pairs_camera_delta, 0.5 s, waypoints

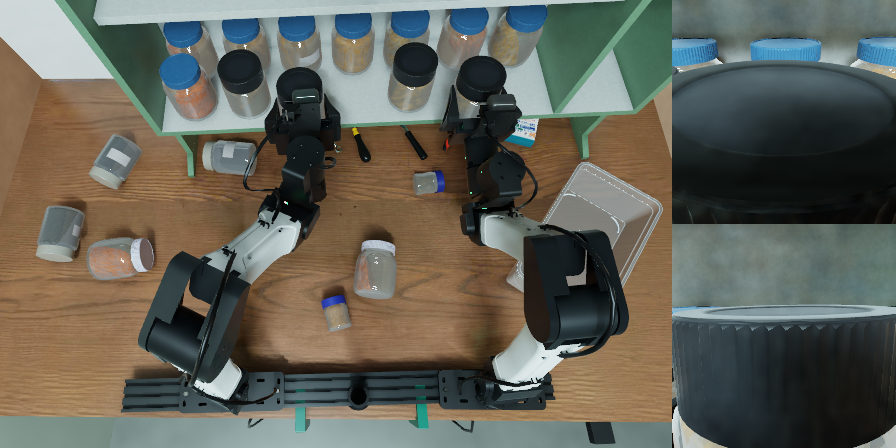R 254 -240 761, -4 -99 12, 100 -5 -1, 83. L -63 -222 769, -10 -92 38, 99 -10 4, 84. Camera 916, -2 -35 -94

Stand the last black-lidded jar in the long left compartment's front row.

R: position x=+0 y=-37 z=+17 rotation rx=+1.1 ry=-1.1 rz=-0.2 grip=-15 | L: position x=-4 y=-43 z=+14 rotation rx=+1.3 ry=+0.8 rz=-0.9 grip=-15
